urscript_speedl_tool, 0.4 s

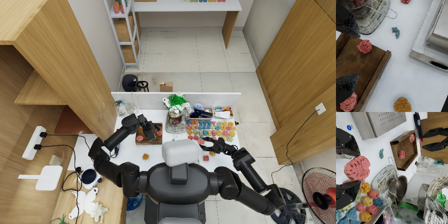R 239 1248 502, -72 50 48, 51 -9 86, 49. L -134 1235 574, 21 97 7, -88 22 -42, 71. Camera 1395, -2 85 53, 100 2 0

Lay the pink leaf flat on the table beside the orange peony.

speedl(in_tool([-0.216, -0.057, -0.148, -0.36, 0.28, 0.30]), a=5) # right
rq_move(154) # right
speedl(in_tool([-0.129, 0.217, 0.069, -0.39, -0.12, -0.57]), a=5) # left
rq_move(58) # left
